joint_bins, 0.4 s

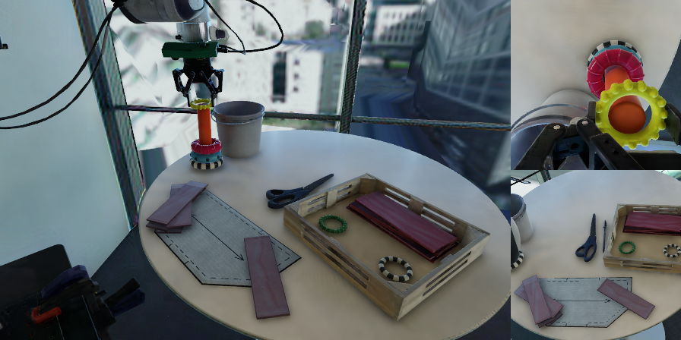R joints 20 39 14 -78 -10 117 -9, 635 367 198, 1 0 -100, -72 70 -1, 65. Camera 202 -431 463, 54 69 -47, 78 -62 -1

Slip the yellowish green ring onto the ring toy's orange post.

128 132 128 126 127 133 129 70
